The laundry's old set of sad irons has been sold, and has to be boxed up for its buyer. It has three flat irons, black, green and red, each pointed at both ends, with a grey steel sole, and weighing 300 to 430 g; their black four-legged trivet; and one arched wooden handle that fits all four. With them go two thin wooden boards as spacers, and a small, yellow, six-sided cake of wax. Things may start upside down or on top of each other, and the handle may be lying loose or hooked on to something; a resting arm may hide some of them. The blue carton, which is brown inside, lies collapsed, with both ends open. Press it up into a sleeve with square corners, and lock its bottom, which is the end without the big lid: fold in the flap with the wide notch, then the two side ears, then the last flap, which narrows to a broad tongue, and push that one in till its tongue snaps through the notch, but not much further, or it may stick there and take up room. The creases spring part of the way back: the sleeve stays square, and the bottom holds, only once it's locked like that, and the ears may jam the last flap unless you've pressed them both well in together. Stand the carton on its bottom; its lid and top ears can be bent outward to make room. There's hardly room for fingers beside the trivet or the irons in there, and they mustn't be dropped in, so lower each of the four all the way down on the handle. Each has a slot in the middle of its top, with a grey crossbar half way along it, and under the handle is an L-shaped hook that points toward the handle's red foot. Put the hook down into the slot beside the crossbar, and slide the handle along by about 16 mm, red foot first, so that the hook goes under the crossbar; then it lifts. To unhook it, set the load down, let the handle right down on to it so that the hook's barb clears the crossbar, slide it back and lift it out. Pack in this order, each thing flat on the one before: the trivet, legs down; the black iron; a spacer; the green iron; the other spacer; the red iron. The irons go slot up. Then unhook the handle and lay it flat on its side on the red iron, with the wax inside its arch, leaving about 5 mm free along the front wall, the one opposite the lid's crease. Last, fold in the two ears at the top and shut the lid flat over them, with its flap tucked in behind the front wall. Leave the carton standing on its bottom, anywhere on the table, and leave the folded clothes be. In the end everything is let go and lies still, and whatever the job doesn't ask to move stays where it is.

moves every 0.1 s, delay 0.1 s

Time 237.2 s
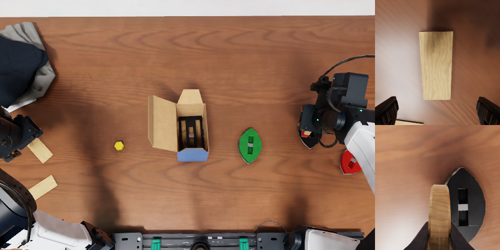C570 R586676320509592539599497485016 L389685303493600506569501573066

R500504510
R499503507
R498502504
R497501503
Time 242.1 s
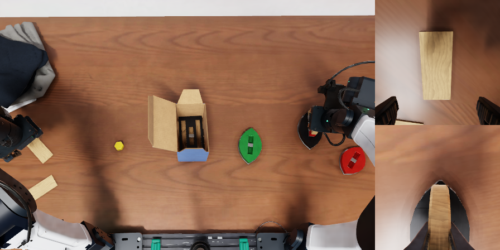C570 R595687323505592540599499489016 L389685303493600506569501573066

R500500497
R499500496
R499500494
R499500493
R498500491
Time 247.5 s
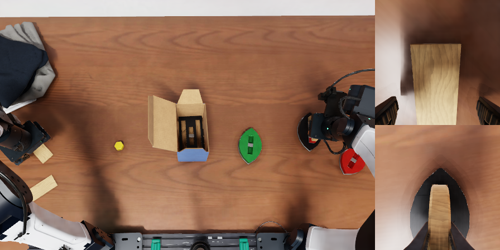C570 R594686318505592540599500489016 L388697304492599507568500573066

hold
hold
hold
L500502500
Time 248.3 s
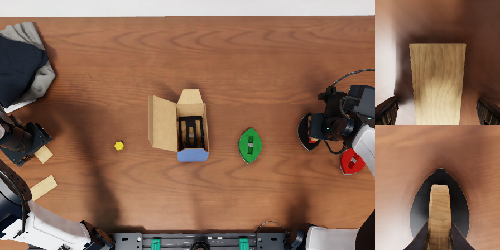C570 R594686318505592540599500489016 L388699303492599507568500573066

L501508499
L500500500500500500500
hold
L500499500
L500498500
L501497500
L501496500
L501495500
L501495500
L500495501500500500465
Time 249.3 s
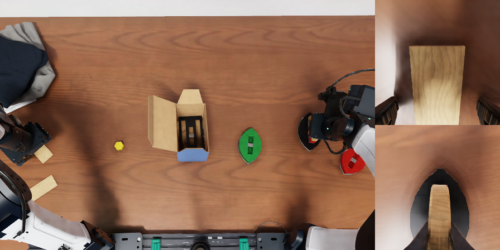C570 R594686318505592540599500489016 L388699304492599507568500573066

L500495501500500500465
L500496501500500500484
L499495502501500501495
L499495502501500501495
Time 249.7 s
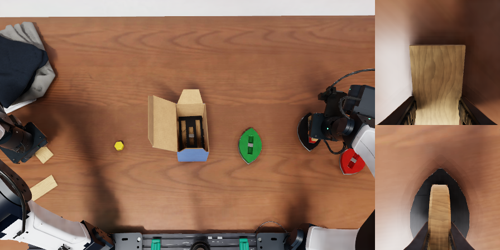C570 R594686318505592540599500489016 L388699304492599507568500574037

L499496502501500501495
L499496502501500501505
L499496502
L499496502
L499496502
L499496502
L499496502
L498496502
L498497502
L499498502
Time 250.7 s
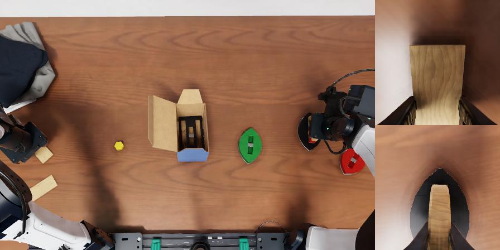C570 R594686318505592540599500489016 L388698304492599507567500574037

L499499501
L499499501
L499499501
R497477509505499498490 L506477501501503501500
R495453518510498496490 L514455501502505502500
R483449514508496497490 L520450504505508505500
R472448514508495498490 L525458509507510506500
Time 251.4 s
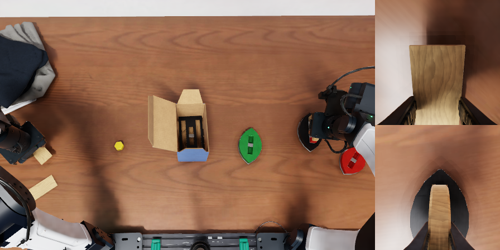C570 R593683318505592539599499490016 L391690302492599508569500573037

R464454509505495500490 L531472504504512504500
R471467505503497501490 L528488497500509501500
R471472503503499501490 L531493493499510501500
R468472502504500500490 L535493492500512501500
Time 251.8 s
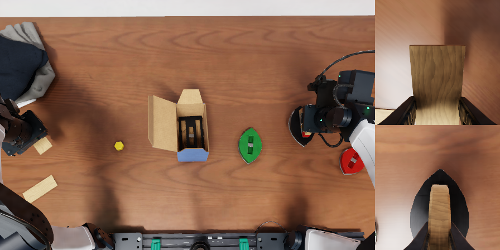C570 R583674319501593538600499499016 L398676306487597518575498566037

R461470501504500501490 L540489493500514502500
R469471503505501501490 L531492494500512501500
R470471504506502501490 L531493494500512501500
R469472503506502500490 L534494492499514501500
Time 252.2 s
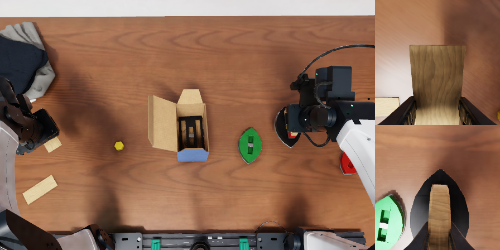C570 R571670317499594535600500503016 L409669306486596524582498557037

R462471501505501500490 L540490493500516502500
R471474503506502501490 L529494495500513502500
R472473504506503501490 L528495494500513502500
R470473502506503500490 L531495493499514502500
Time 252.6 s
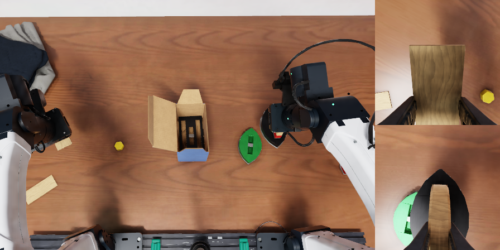C570 R559666316498594534600500507016 L419662305487594531589498545037

R462471501506501500490 L537491494499517502500
R472476503506502501490 L525496495499512502500
R473478503505503501490 L524494497500512502500
R471480502504503500490 L527490498501514502500
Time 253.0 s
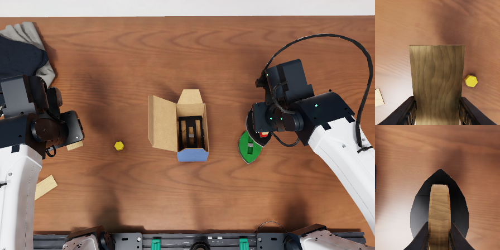C570 R548661315496593536600500510016 L429657304490593535595498533037

R463479501504502500490 L533484499502517502500
R473483503504503501490 L522487502502512502500
R474483503504504501490 L522486503503512502500
R475484502504505500490 L523487502503513502500
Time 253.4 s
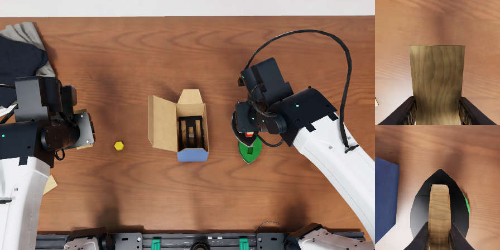C570 R538657314495593537599500512016 L438652303494592539598498520037

R472483502504504500490 L525486502503514502500
R475484503504504501490 L522486503503512502500
R486487504504504500490 L514493502501509502500
R490488504504505500490 L512495502500507502500
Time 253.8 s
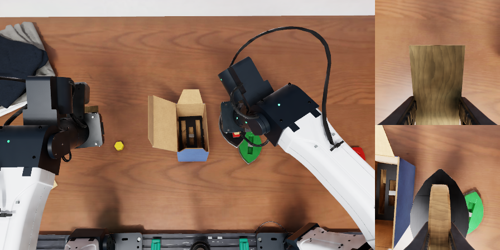C570 R529654313495593537599501513016 L446647303498590544600498508037

R491489503504505499490 L511495501500507502500
R490489504504505499490 L512494502501507502500
R491489504504504500490 L510495502501506502500
R493490504504504500490 L509496502501506502500
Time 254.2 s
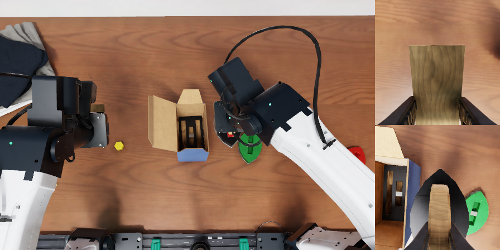C570 R526653312496593537599500511016 L449645303500589546600498502037

R494490503504504500490 L508497502500506501500
R494490503504504499490 L506498502500505501500
R498491503504505499490 L505499502500504501500
R502492503503507499490 L504501502499504501500
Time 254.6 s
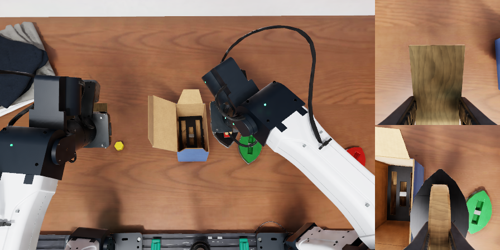C570 R524652312496593537600500510016 L451643303501588547600499500037

R503493504503506499490 L503501502499504501500
R502492505504505499490 L503501502499503501500
R500492506504503499490 L503502502499503501500
R500492505504503499490 L503503502499503501500
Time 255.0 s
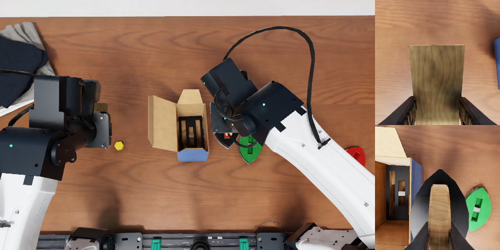C570 R524652311498593536600500507016 L451643303502588547600499498037

R500492505504503499490 L502503502
R500493505504503499490 L501503502
R500494504504502500490 L501502502
R500496502
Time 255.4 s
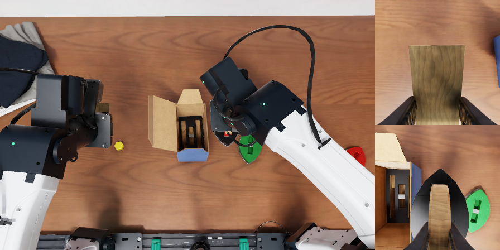C570 R524651312499592538600499505016 L452643303502589546600500496037

R500498501
R499498501
R499498501
hold
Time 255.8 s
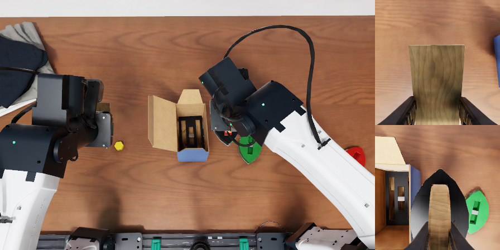C570 R524651313500592540600499504016 L452643304502589546600500496037

hold
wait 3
R485499499
R470499499501499501490
R462500500
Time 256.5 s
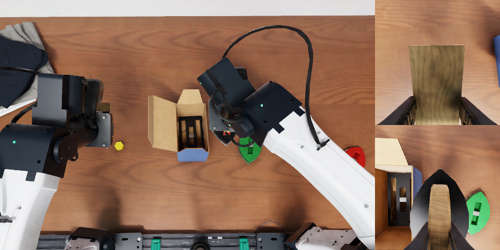C570 R522650313499591541600499505016 L452643304502589546600500496037

R465506500499500501490
R472507501499501500490
R477506501
R481504502500502500490
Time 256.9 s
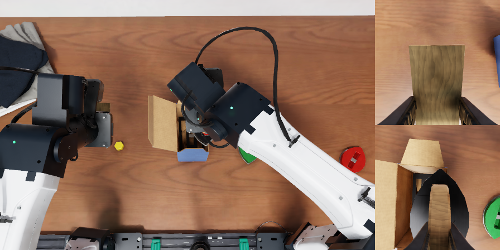C570 R509650312495591542600502508016 L452643304502589546600500496037

R485505501
R490505501
R493508502
R496510502
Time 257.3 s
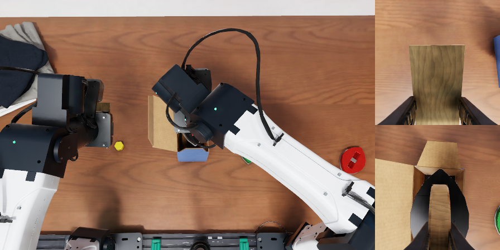C570 R504650312494590542600503508016 L452643304502589546600500496037

R498512502500501498490
R498514502
R499517500
R503519498498501496490
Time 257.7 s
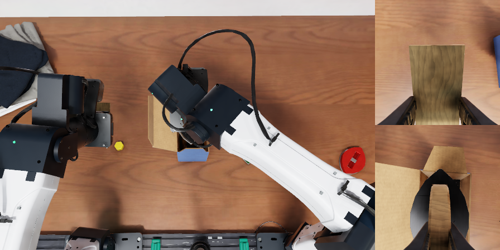C570 R502650313492589545600505508016 L452643304502589546600500496037

R505519497497501496490
R505517497497501496490
R505516497497501496490
R506516497497501496490
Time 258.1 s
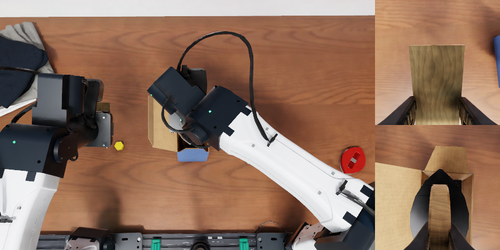C570 R501651313492589545600505507016 L452643304502589546600500496037

R505516497497501496490
R504513498497500496490
R503508499
R502504499
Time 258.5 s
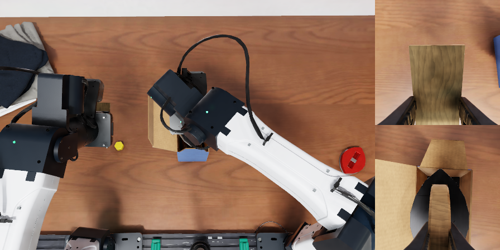C570 R502654313495590543600503507016 L452643304502589546600500496037

R502502499
R502501500
R502501500
hold
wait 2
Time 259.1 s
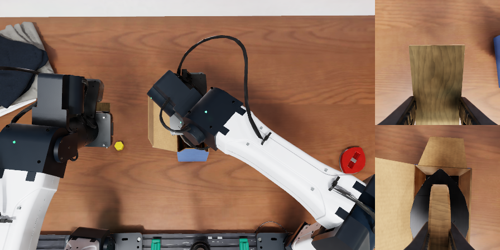C570 R502655312495590542600502507016 L452643304502589546600500496037

R502500500
R503501500500500499490
R502503500
R502505501499500498490
R501506502
R500507502499500498490
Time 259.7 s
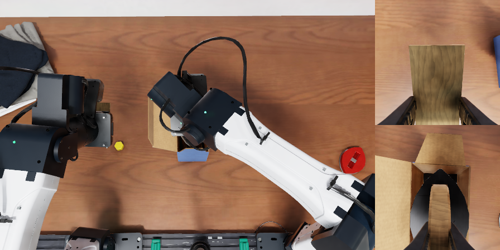C570 R503656312497591541600500507016 L452643304502589546600500496037

R500507502
R500507502499500498490
R500507502
R499508503499500498490
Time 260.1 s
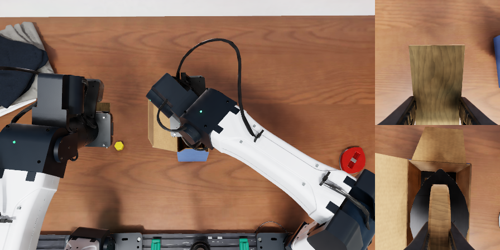C570 R503659312499592540600498507016 L452643304502589546600500496037

R499506502
R499507502
R499506502
R499506502
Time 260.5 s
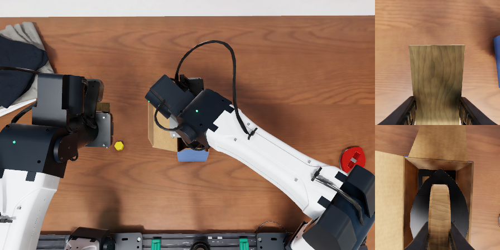C570 R503662312501592538600496507016 L452643304502589546600500496037

R499506501
R499507501
R499507501
R499507501
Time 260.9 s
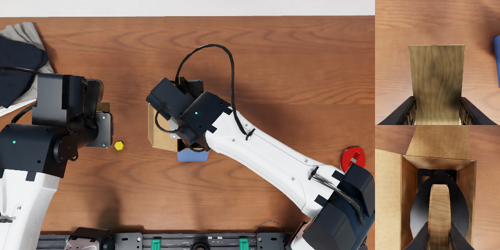C570 R503664312501592538600496507016 L452643304502589546600500496037

R499507501
R499507501
R499507501
R499507501
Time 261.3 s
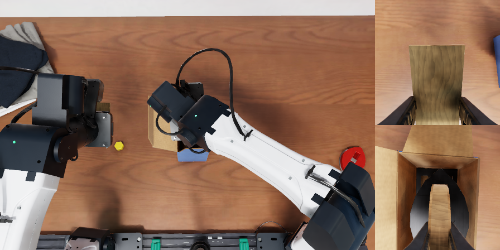C570 R503667312501592539600496507016 L452643304502589546600500496037

R499507501
R499507501501500501490
R499508501
R499507501
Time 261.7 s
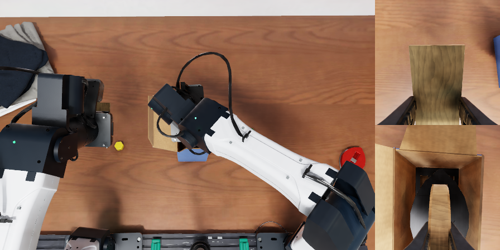C570 R503669312500592539600497507016 L452643304502589546600500496037

R499507501
R499507501
R499507501
R499508501500500501490
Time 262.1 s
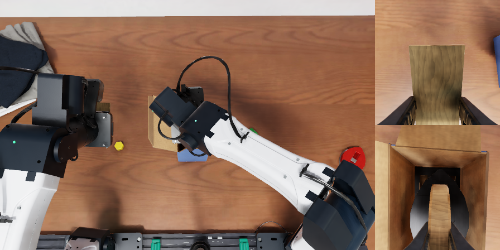C570 R503672312500592539600497507016 L452643304502589546600500496037

R499508501
R499508501
R499508501
R499508501
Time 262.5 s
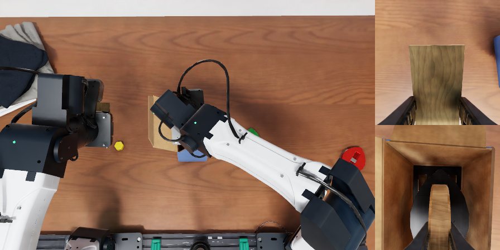C570 R503674312500592539600497507016 L452643304502589546600500496037

R499508501
R499508501500500502490
R499508501
R499508500
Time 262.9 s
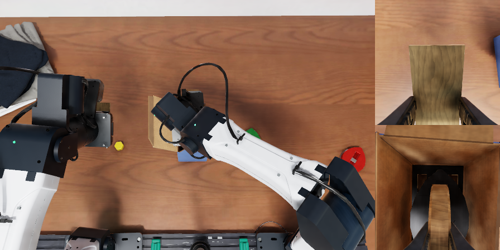C570 R503677312500592539600498507016 L452643304502589546600500496037

R499507500
R498507501
R498507501
R498507501
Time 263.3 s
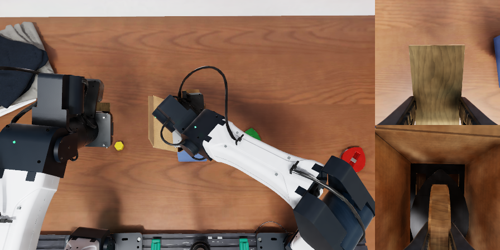C570 R504679312499592540600498507016 L452643304502589546600500496037

R499508501
R499510500
R500512499
R500514498
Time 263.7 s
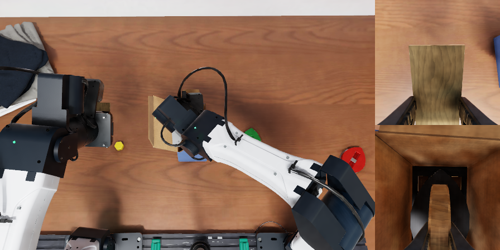C570 R503679313498591541600499506016 L452643304502589546600500496037

R500515498
R500517497
R500500500500500500490
R500500500
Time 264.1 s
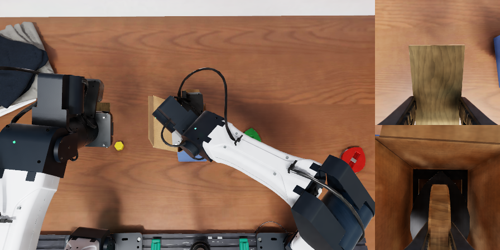C570 R503679313498590543600499506016 L452643304502589546600500496037

hold
hold
R500502500
R500504500
R500506499
R500507499498500499490
R501509499
R501510499498500498490
R501510499
R500500500500500500490
hold
hold
hold
R500502500
R500504500499500499490
R501506499
R501507499
R501509499498500498490
R501511499498500498490
R501510499
R500500500500500500490
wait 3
R500501502
R500501504499500500490
R500501505498500500490
R498501506
R497501508
R497501510
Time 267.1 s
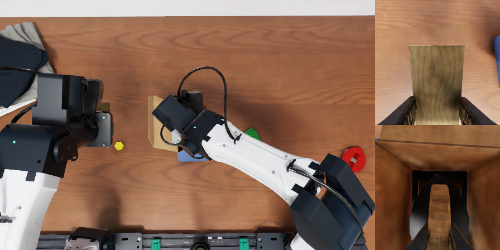C570 R503679314499591542600499506016 L452643304502589546600500496037

R497501510
R497501511
R497501509
R497501505
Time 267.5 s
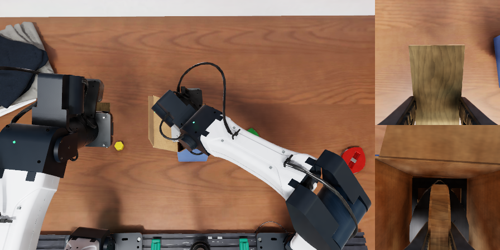C570 R503679316499591542600498506016 L452643304502589546600500496037

R496501503
R496501503
R497501503
R496501503
R497501502
